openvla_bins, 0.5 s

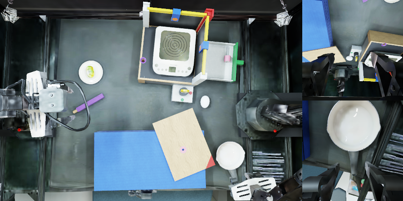R 338 296 761, -3 10 99, 98 -20 5, 53. L -223 10 550, 47 1 88, -11 -99 7, 63. Camera 848, 2 -8 -100

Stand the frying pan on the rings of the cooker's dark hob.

129 131 136 130 127 122 214 128 127 128 128 128 127 253
